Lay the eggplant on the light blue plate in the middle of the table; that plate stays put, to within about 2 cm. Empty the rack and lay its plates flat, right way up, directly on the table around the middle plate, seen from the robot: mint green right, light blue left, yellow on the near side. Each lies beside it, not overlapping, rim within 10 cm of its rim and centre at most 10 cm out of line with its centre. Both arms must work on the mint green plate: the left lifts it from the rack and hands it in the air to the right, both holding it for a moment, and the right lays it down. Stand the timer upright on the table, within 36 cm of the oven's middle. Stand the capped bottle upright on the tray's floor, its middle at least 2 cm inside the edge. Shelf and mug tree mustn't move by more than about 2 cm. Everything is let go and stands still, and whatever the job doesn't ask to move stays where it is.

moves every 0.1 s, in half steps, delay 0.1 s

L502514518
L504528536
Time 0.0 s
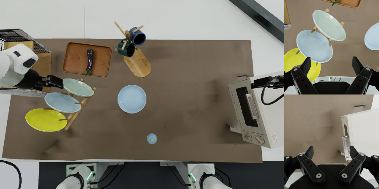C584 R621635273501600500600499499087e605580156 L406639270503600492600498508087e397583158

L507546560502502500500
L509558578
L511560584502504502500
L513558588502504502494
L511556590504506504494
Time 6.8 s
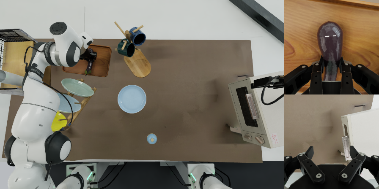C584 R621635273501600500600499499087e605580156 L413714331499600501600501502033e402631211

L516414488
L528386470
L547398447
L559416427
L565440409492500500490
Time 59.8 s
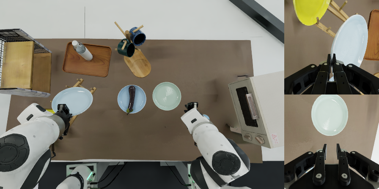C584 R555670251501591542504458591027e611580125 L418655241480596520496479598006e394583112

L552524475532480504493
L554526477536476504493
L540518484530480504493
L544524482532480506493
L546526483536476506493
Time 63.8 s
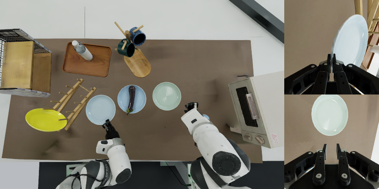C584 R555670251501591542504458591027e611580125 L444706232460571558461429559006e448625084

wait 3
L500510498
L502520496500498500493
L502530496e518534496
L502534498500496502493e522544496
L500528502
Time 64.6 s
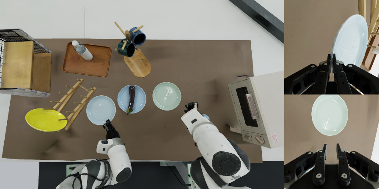C584 R555670251502591542504458591027e611580124 L445711230460572556460431560006e449627084

L500520506502496506493
L500510506e516540494
L502504506e510530494
L502496506502500500514
L500494506502500500513
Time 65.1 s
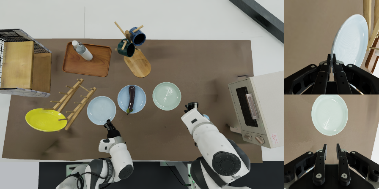C584 R555670251502591542504458591027e611580124 L444713231458571556460430560006e452632084

L500492506502500500520e506524494
L498492506500500500512e506526494
L510482490500500500507
L522472472
L532448458496504500500
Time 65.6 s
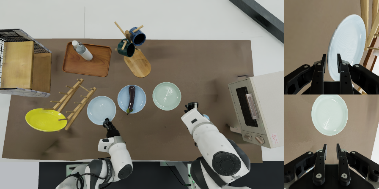C584 R555670251502591542504458591027e611580124 L444712232457571556460430559026e452635082

L537424448494508500500e439512439
L520400456482516500500e437476455
L500384470472524502500
L462388488464528502500
L432402499458530500500
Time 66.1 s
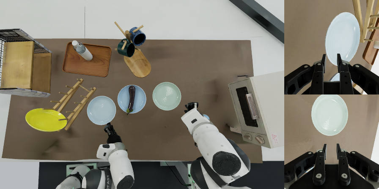C584 R555670251501591542504458591027e611580124 L449694226464577552468437570026e445633076

L408426503454530499500
L396448501450530497500
L388462503446530497500
L388468507444530497500
L388466511444530497505
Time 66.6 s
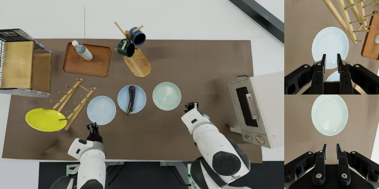C584 R555670251501591542504458591027e611580124 L432676227472588539486456589026e440619081

L392462517444530497505
L392458521444530497505
L392454523446528497500
L390454527446528495500
L388454527446528495500
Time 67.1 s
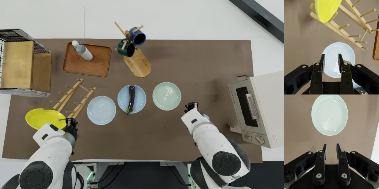C584 R555670251501591542504458591027e611580124 L415664228477595520504481598031e436604094

L386456529444528495500
L382456531444528497500
L380456535444528497500
L378456537446530495500
L374456537446530495500
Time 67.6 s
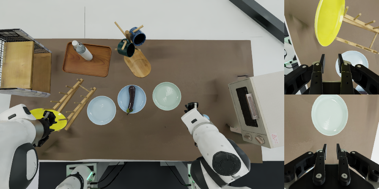C584 R555670251501591542504458591027e611580124 L396649230478597494527512596031e428590114

L372456537446528495500
L386480531450526497500
L402504529456520496500
L420524523462516496500
L436540515470512498500
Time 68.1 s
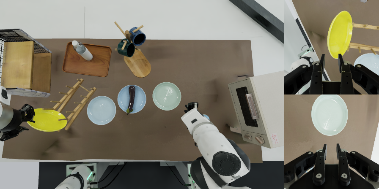C584 R555670251501591542504458591027e611580124 L382640232476594475542533585031e417583130

L448546511476508500500
L456548506480506502500
L460548504482506504500
L462548504484506504500
L460552504484504504500
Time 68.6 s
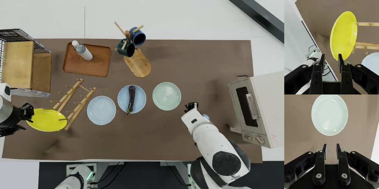C584 R555670251501591542504458591027e611580124 L379642232476592468548539579031e413581135

L460552502484504504500
L460550504486502504500
L462546506488500504500
L462544506488500504500
L462542508488500504500
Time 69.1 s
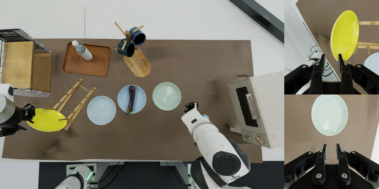C584 R555670251501591542504458591027e611580124 L378643231475591467549541577031e412581136

L464542508488500504500
L470540510490500502500
L480534510494498500500
L490522510
L498510508
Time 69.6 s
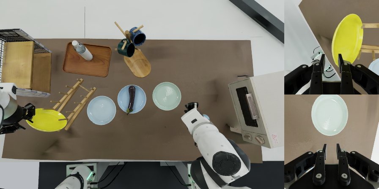C584 R555670251501591542504458591027e611580124 L373649231474589461550546573031e409581139

hold
L504492500
L504492498
L502492498
L500492498
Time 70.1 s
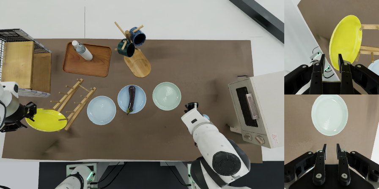C584 R555670251501591542504458591027e611580124 L374650232474589462548546574031e408581141

L500492496
L500494494
L500496494
L498498494
L498500494
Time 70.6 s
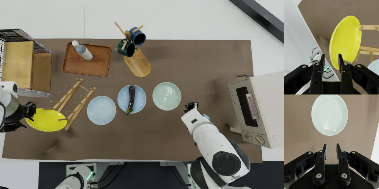C584 R555670251501591542504458591027e611580124 L374648233474589463548546575031e408581140

L498502494
L500504496
L502504496
L502504496
L502504496
hold
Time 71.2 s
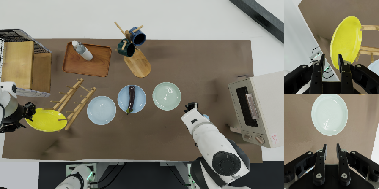C584 R555670251501591542504458591027e611580124 L373649232474589462548546575031e409581140

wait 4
L496514494
L492530488
L486546484
L482556482
L482550484
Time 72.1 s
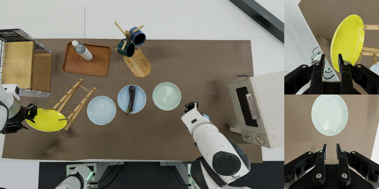C584 R555670251501591542504458591027e611580124 L372653230474588461547547575031e409581139

L486542484
L492526492
L496512498
L500504502
L502502506
